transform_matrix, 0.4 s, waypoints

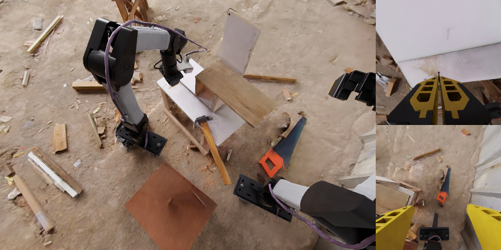R 278 -310 298, 47 1 -88, 0 -100 -1, 94. L 278 260 35, -1 1 -100, -51 -86 0, 2. Camera -120 -33 692, 34 19 -92, 44 -90 -3
right matrix: 0.883 0.003 0.470 0.278 0.001 -1.000 0.006 -0.310 0.470 -0.005 -0.883 0.298; gripper: 0.094
left matrix: 0.857 -0.515 -0.008 0.278 -0.515 -0.857 0.007 0.260 -0.010 -0.002 -1.000 0.035; gripper: 0.002

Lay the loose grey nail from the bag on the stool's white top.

left matrix: 0.858 -0.514 -0.003 0.279 -0.514 -0.858 0.007 0.259 -0.006 -0.004 -1.000 0.027; gripper: 0.001
